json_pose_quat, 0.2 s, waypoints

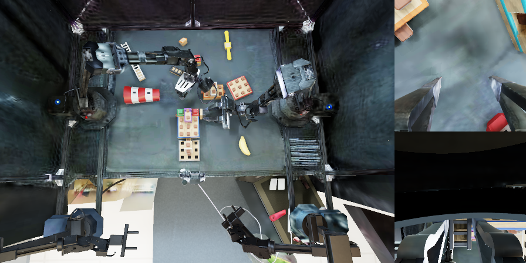R -43 -53 43, -2 97 -24, -100 -1 5, 31. L 60 38 36, -34 8 -94, -80 49 33, 54. Camera -310 -5 1035, 19 -1 -98, -1 -100 1
{"right": {"position": [-0.043, -0.053, 0.043], "rotation": [0.418, -0.548, 0.566, 0.452], "gripper": 0.031}, "left": {"position": [0.060, 0.038, 0.036], "rotation": [0.130, 0.489, -0.854, -0.121], "gripper": 0.054}}

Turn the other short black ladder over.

{"right": {"position": [-0.042, -0.051, 0.046], "rotation": [0.420, -0.544, 0.566, 0.455], "gripper": 0.020}, "left": {"position": [0.087, 0.042, 0.042], "rotation": [0.039, 0.475, -0.869, -0.132]}}
